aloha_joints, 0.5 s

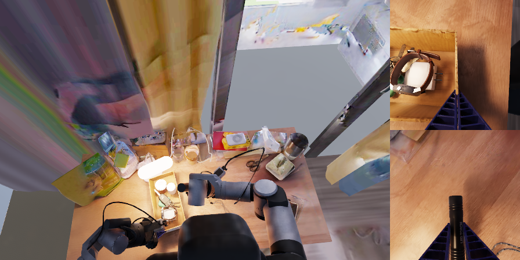R joints -69 -22 77 -81 -42 92 39, 395 -95 46, 31 -37 -87, -76 -65 0, 20. L joints 9 62 -23 -125 73 47 143, 209 156 65, 14 -63 -76, -98 -22 0, 3. Camera 52 11 1235, 49 -2 -87, -8 -100 -2
[0.158, 1.083, -0.396, -2.182, 1.271, 0.821, 2.489, 0.03, -1.212, -0.377, 1.348, -1.417, -0.728, 1.607, 0.683, 0.20]

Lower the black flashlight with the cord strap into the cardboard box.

[0.158, 1.083, -0.396, -2.182, 1.271, 0.821, 2.489, 0.00, -1.268, -0.412, 1.361, -1.482, -0.789, 1.630, 0.716, 0.00]
